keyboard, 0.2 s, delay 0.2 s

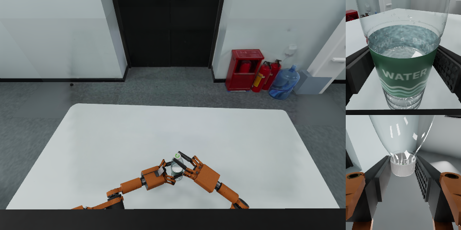R 24 670 342, -81 -26 52, -53 -1 -85, 30. L 33 797 351, 85 28 45, 47 -1 -88, 62. Base. Camera 889, 0 75 66, 100 0 0

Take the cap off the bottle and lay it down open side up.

R> r2 q7 x30 L> d1 s2 e6 x41
